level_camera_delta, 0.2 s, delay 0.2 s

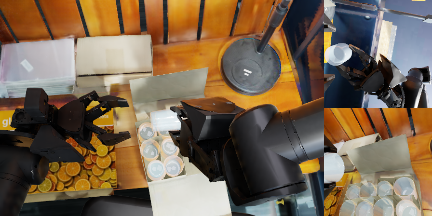R 32 769 203, -43 74 52, -2 57 -82, 44. L -76 768 207, 99 -13 5, 3 -15 -99, 66. Camera 974, 0 96 29, 100 0 0

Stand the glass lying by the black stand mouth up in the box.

R500500500500500500488 L529506492501488501501
